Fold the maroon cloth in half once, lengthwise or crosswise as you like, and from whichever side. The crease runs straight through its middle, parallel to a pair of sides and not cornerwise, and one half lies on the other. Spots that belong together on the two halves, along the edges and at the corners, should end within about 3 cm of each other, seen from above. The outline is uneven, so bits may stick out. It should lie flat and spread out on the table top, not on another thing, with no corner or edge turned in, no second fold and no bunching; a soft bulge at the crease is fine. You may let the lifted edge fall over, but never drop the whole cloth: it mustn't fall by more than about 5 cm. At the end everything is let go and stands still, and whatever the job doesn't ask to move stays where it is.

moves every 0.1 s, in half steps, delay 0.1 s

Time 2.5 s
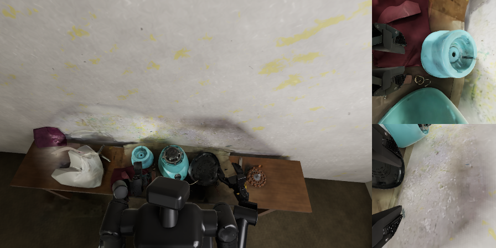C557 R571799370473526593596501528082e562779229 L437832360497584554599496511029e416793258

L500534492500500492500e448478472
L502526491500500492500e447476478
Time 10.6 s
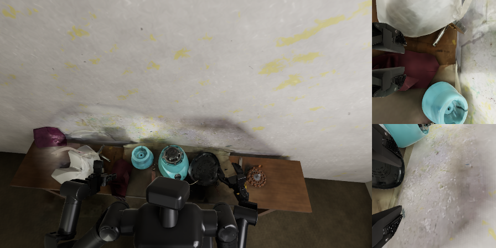C557 R571799370473526593596501528082e562779229 L384817355503585552600500495031e375762250

L495500497
hold
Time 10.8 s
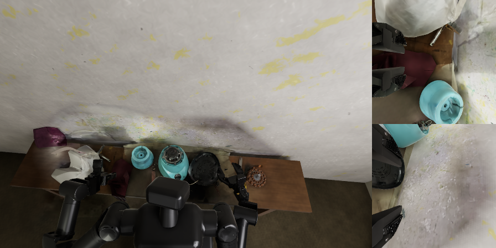C557 R571799370473526593596501528082e562779229 L384815356502585553600500495031e374761250

hold
hold
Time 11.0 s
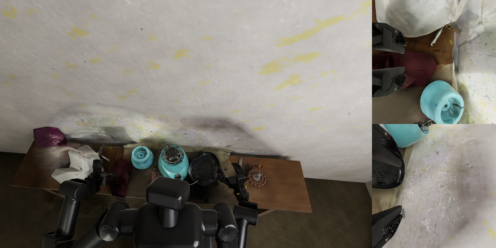C557 R571799370473526593596501528082e562779229 L384815356502585553600500495031e374761249

hold
hold
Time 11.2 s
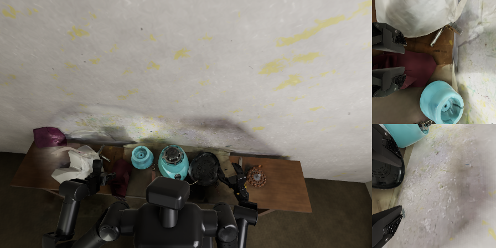C557 R571799370473526593596501528082e562779229 L384815356502585553600500495031e374761249

hold
hold
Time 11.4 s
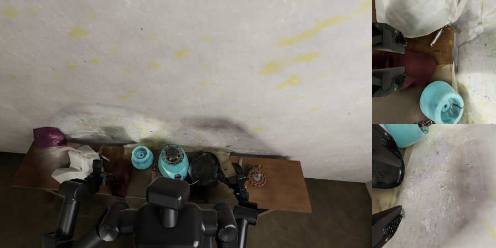C557 R571799370473526593596501528082e562779229 L384815356502585553600500495031e374761249

hold
hold
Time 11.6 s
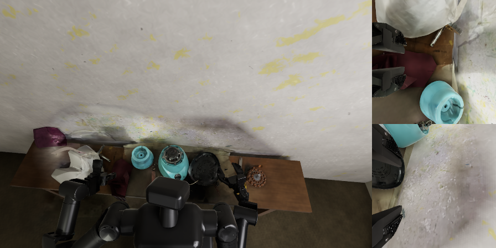C557 R571799370473526593596501528082e562779229 L384815356502585553600500495031e374761249

hold
hold
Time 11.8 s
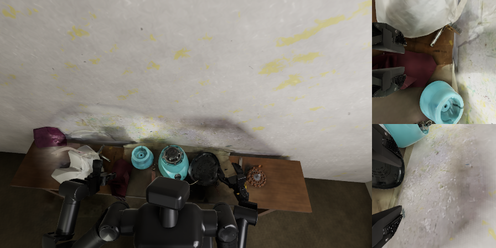C557 R571799370473526593596501528082e562779229 L384815356502585553600500495031e374761249

hold
hold
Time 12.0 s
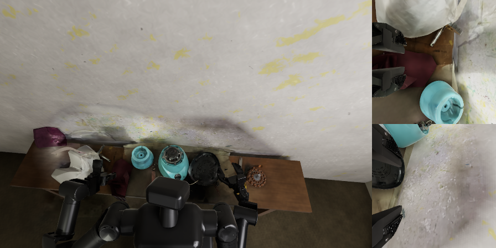C557 R571799370473526593596501528082e562779229 L384815356502585553600500495031e374761249

done
